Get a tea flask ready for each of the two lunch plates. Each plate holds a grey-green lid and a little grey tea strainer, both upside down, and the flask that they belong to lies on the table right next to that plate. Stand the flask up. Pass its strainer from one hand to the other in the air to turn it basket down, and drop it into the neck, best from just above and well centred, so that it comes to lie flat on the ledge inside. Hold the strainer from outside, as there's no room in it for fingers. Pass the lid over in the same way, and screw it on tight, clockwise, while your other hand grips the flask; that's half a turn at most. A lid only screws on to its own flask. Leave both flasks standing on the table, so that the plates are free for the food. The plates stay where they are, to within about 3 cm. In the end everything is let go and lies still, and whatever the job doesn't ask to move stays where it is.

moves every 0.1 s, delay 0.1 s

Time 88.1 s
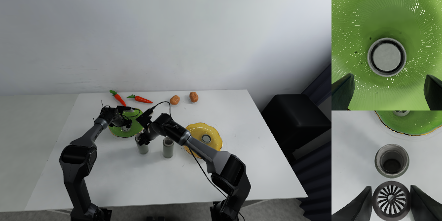C550 R480663339463589527562503578041 L436697381505595530599499487077

R502507501500499497500
R502506501
R502506501
R501506501
R501506501
R501506501
R501506501
R501506501
R501505501
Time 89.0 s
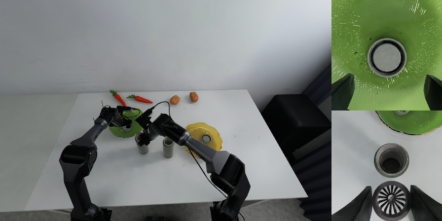C550 R480664339464589527562502579041 L436697381504595531599499487077

R501504501
R501503500
R501502500
R501502500
R501502500
R501502500
R501502500
R501502500
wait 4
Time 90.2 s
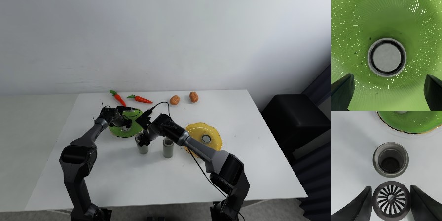C550 R480665340465590526561501579041 L436697381504595531599499487077

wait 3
R492502508 L500510504
R483504515499500499500 L500519508
R478505519 L500524509
R480504518 L499522509
R484503515 L499518507
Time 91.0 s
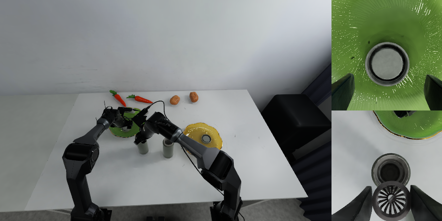C550 R475668344466591525561501579041 L436703383504595530599500487077

R487501512 L499514506
R492498508 L499508504
R495498504 L499507504
R497499503 L499507504
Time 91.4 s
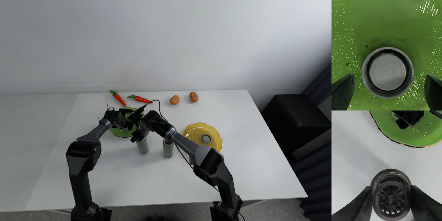C550 R471670347467591525561501579041 L436708385504595530599500488077

R498500502 L499507504
R497501503 L499508504
R497502503501501502500 L499508504
R497504503 L498508504
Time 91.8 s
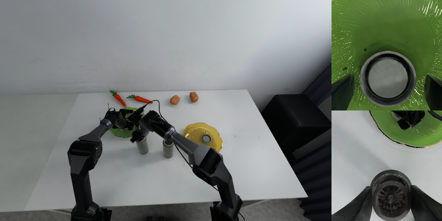C550 R471671348467591525561501579041 L436711386504595530599500488077

R497503503 L498506503
R498499503 L499503501
R498498502
R498497502
